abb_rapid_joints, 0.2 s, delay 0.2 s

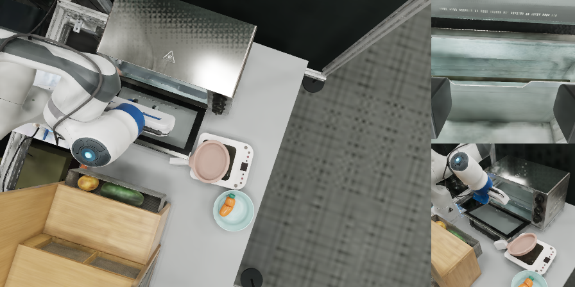R joints -7 -30 11 -161 43 123 112, 336 93 161, -1 49 -87, -100 1 2, 46. Camera 565 26 941, -1 4 -100, 95 31 0
MoveAbsJ [-7.1,-30.3,11.0,-160.7,42.7,123.0,112.1], vmax, fine, tool0;
g_MoveTo 45.6;

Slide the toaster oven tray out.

MoveAbsJ [1.7,-24.1,10.8,-161.1,62.2,127.4,103.0], vmax, fine, tool0;
g_MoveTo 45.1;
